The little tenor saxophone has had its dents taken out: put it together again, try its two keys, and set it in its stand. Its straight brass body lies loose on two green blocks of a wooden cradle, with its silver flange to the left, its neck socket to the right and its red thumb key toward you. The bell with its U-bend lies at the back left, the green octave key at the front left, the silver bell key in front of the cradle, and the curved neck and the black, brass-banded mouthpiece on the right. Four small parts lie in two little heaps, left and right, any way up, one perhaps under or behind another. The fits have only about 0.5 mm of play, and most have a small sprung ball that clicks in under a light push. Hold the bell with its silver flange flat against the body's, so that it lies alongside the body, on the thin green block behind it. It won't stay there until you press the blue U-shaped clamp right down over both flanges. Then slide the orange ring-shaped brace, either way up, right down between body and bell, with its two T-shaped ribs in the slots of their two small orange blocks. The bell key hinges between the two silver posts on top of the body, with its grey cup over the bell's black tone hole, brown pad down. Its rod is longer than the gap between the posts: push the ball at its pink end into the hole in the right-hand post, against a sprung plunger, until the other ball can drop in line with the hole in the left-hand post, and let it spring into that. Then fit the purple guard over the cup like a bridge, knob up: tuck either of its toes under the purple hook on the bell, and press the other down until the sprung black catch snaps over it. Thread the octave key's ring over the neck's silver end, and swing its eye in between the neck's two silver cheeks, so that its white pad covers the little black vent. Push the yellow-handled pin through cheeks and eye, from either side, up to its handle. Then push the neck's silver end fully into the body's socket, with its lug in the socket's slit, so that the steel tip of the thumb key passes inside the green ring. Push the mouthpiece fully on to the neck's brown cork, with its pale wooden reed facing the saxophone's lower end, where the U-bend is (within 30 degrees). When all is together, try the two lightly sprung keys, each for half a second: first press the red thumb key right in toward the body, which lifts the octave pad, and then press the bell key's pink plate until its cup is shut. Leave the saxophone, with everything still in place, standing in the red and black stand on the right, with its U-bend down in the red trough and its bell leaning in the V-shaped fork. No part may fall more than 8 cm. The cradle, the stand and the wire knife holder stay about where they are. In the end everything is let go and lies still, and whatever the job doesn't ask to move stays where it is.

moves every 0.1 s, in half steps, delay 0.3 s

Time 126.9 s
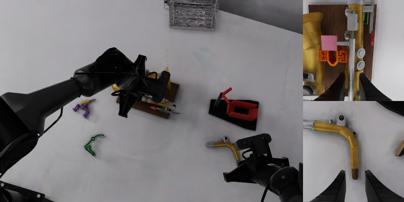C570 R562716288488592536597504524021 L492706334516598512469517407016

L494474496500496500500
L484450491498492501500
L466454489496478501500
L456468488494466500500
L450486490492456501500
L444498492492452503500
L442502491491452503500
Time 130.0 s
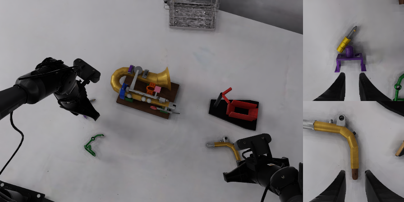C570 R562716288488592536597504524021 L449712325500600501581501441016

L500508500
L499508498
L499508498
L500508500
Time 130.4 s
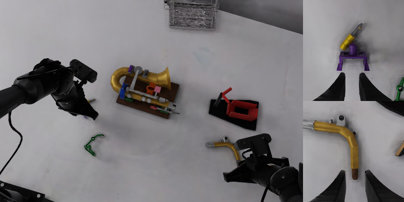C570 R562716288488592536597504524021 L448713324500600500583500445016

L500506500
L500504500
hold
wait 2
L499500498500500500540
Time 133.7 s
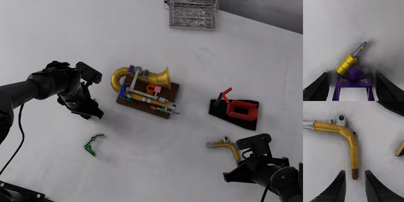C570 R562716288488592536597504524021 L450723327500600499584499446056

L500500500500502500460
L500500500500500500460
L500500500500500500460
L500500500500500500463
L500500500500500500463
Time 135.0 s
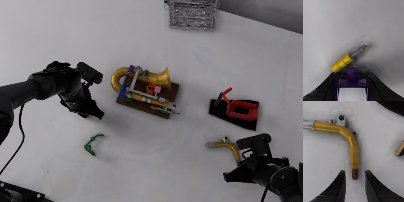C570 R562716288488592536597504524021 L450722327500600499584499445038

L547482428499476503490
L546486426499474503490
L545486429499474503490
L546490431499474503490
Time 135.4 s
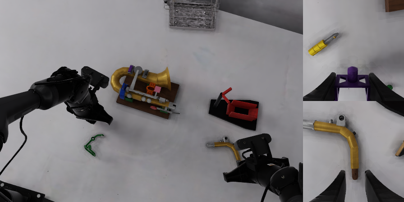C570 R562716288488592536597504524021 L458717320501600500588499452038

L546494433501474502490
L546496433501476502490
L547498435501476502490
L547502435503476501490
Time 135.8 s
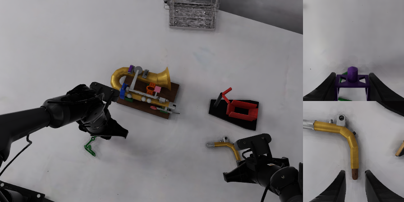C570 R562716288488592536597504524021 L467716308501600499593499464038

L544504440503476501490
L532502463502482499490
L526508472502486499490
L528510477502488499490
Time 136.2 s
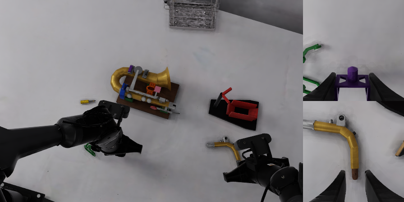C570 R562716288488592536597504524021 L475716296501600499597499476038

L530512477502488499490
L527510480502490499490
L523508486502492499490
L519506489504492499490
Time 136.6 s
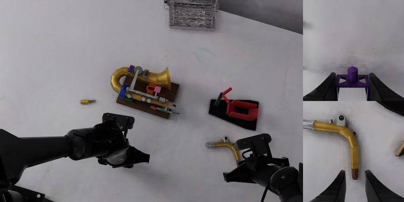C570 R562716288488592536597504524021 L479718289500600499599500484038

L513508495504494499490
L509512501
L506514506
L502516506
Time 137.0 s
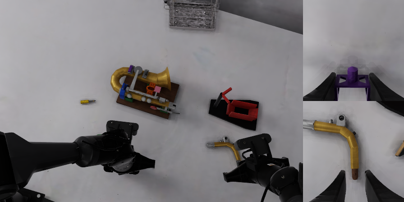C570 R562716288488592536597504524021 L482720286500600499599500489038

L500512506
L498506505
L495504504
L495502504
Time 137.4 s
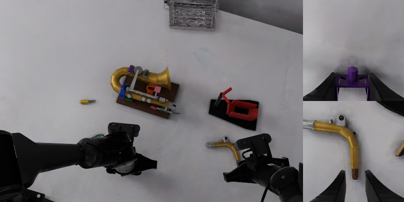C570 R562716288488592536597504524021 L484722285501600499600499490038

L495502504
L495502504
L494502502
L496500501
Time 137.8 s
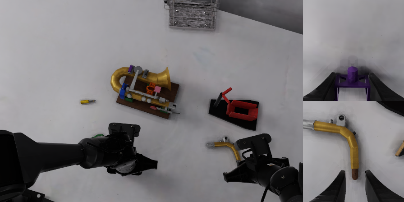C570 R562716288488592536597504524021 L484723286501600500599499490038

hold
hold
L500500500500500500514
L498500501498500501512
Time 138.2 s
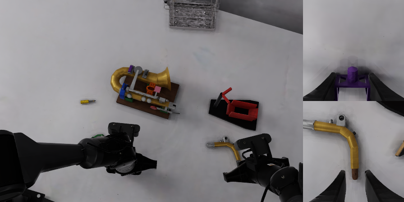C570 R562716288488592536597504524021 L483723286500600500599500490038

L500500500500500500510
hold
hold
hold
hold
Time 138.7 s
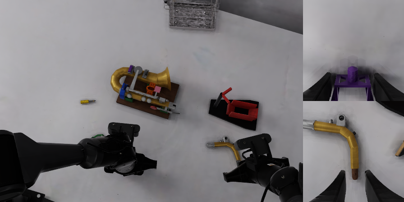C570 R562716288488592536597504524021 L483723286500600500599500490049

hold
L499476503496500501500
L497450503492498501500
L501444508479500501500
L504446511468500501500
L505458513460500501500
L505466513456500503500
L504480505469500502500
L504488499481500500500
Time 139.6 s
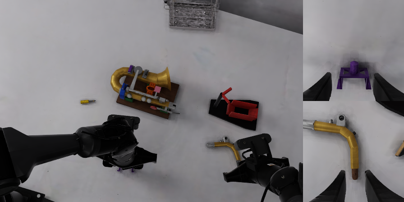C570 R562716288488592536597504524021 L483716288499600490599500490049

L503492497493500498500
L505494496
L505494496
L505494496
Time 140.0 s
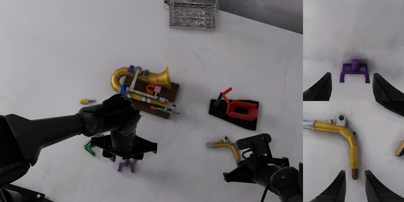C570 R562716288488592536597504524021 L483714290497597476600501490049

L506496498
L504496499
L504496499
L502498499
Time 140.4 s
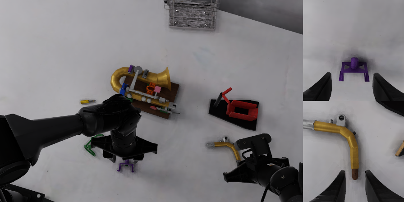C570 R562716288488592536597504524021 L483713289497597475600500490049

hold
L502516506500500500480
L501528508500500500480
L504536511500500500490
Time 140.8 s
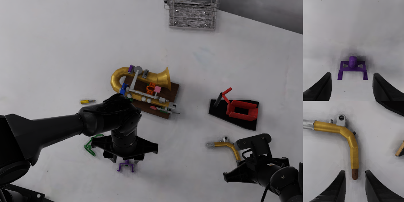C570 R562716288488592536597504524021 L484713289498597474600500490049

L505534513
L502530512
L503526508
L503524503
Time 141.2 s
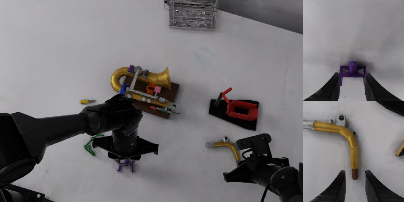C570 R562716288488592536597504524021 L484716290497596474599500489029

L502524499
L499524496
L498522494
L496518495
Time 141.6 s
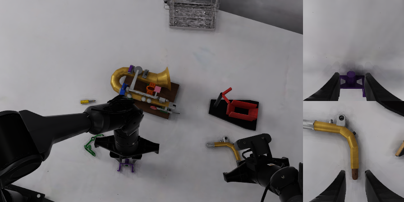C570 R562716288488592536597504524021 L484719291498597474599500490029

L497514497
L497510497
L497510497
L497508497
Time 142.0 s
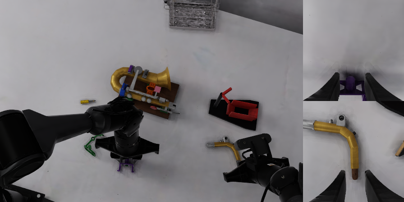C570 R562716288488592536597504524021 L485721291498597474600499490029

L497508497
L497508497
L497504497
L499502498
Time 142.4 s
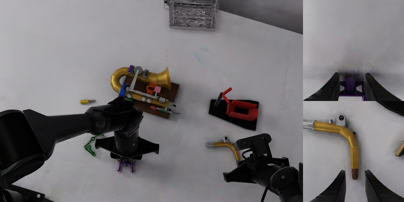C570 R562716288488592536597504524021 L484722291498597474600499491029

hold
hold
hold
L500500500502502499471
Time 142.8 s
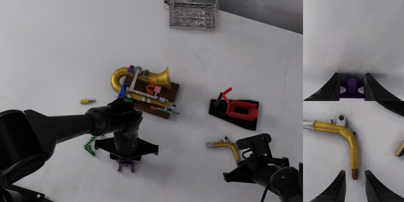C570 R562716288488592536597504524021 L484723290498597474600500490029

L500500500500502500471
L500500500500500500485
L500500500500500500490
L500500500500500500490
L500500500500500500490
